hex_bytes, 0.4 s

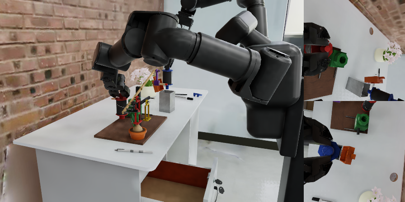R 85 176 1325, -30 95 8, 25 0 97, 26. L -145 282 1125, 8 61 79, 100 0 -9, 16. Camera 423, 0 27 96, 100 0 0

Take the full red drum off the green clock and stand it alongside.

800800800800800800FFF7C97FF826800800800FFF
